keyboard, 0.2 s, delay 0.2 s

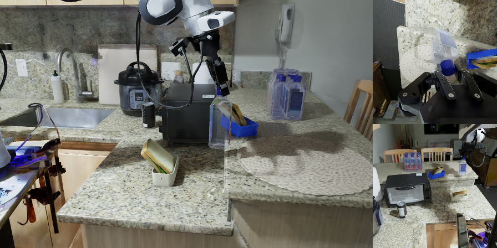R 104 188 826, 33 94 2, -12 2 99, 31. Camera 512, 0 33 94, 100 0 0

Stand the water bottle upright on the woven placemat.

> d20 s18 e1 x31
